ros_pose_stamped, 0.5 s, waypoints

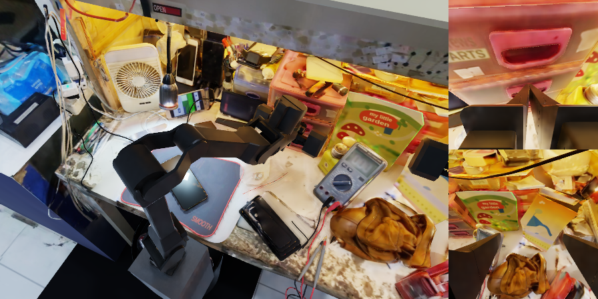R 348 -225 280, 77 1 -63, 2 -100 1, 86. L 438 92 129, 87 -11 -48, -13 -99 0, 0. Camera -95 4 720, 50 30 -81, 49 -87 -2
right_pose: {position: {x: 0.3478, y: -0.2248, z: 0.2801}, orientation: {x: -0.904, y: -0.013, z: -0.428, w: 0.000}}
right_gripper: {position: 0.0856}
left_pose: {position: {x: 0.4375, y: 0.0919, z: 0.1286}, orientation: {x: 0.858, y: -0.056, z: 0.510, w: 0.033}}
left_gripper: {position: 0.0000}

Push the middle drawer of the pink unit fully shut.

right_pose: {position: {x: 0.3477, y: -0.2248, z: 0.2802}, orientation: {x: -0.903, y: -0.012, z: -0.429, w: 0.000}}
left_pose: {position: {x: 0.4446, y: 0.0919, z: 0.1281}, orientation: {x: 0.858, y: -0.059, z: 0.509, w: 0.033}}
